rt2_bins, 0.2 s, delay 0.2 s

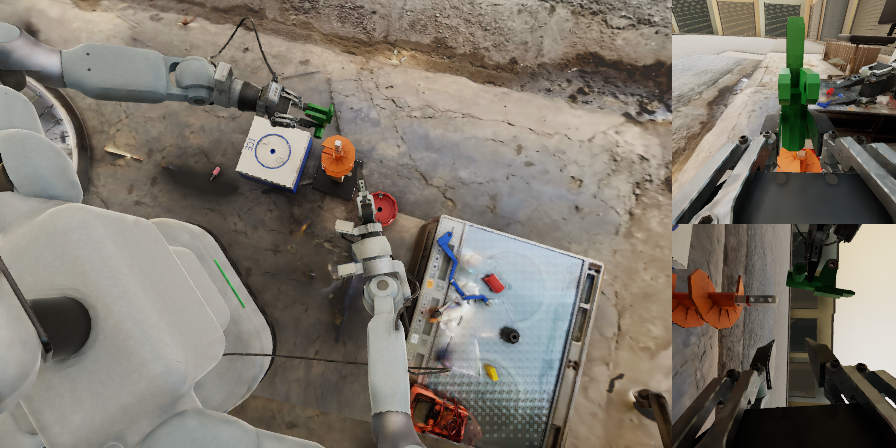R 483 20 383, 42 91 -8, -1 9 100, 34. L 477 174 412, 65 -75 -14, -75 -66 5, 26. Camera 319 -126 1253, 6 9 -99, 83 -56 0

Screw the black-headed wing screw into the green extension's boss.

0 128 128 128 128 128 128 168 129 120 121 125 123 125 255
